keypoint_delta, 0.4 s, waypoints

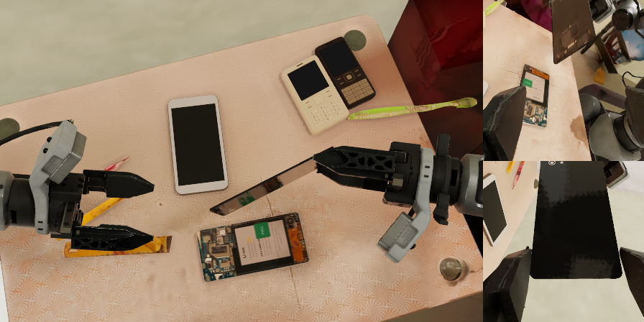R 90 551 188, -97 16 20, -19 -97 -14, 70. L -105 567 142, 97 22 -1, 12 -59 -80, 79. Camera 735, 0 94 33, 100 0 0

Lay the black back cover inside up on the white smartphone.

R476512503481429491506516472 L498490505503499499500497512
